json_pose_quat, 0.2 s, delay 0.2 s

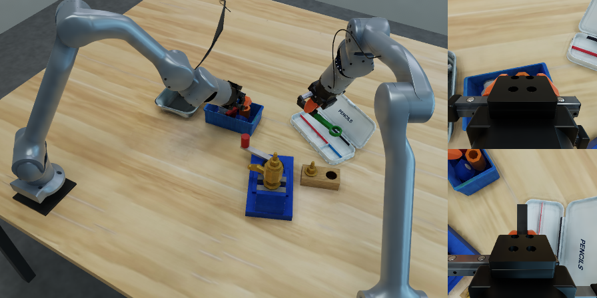R 475 -109 110, 20 35 -91, 88 -48 1, 14. L 447 78 93, 74 -13 -67, -17 -99 0, 40. Camera -380 -279 863, 61 30 -74, 45 -89 0
{"right": {"position": [0.475, -0.109, 0.110], "rotation": [0.103, -0.842, -0.498, -0.180], "gripper": 0.014}, "left": {"position": [0.447, 0.078, 0.093], "rotation": [0.034, 0.909, -0.080, 0.407], "gripper": 0.040}}

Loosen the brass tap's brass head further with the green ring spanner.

{"right": {"position": [0.529, -0.133, 0.046], "rotation": [0.085, -0.870, -0.448, -0.187], "gripper": 0.000}, "left": {"gripper": 0.041}}
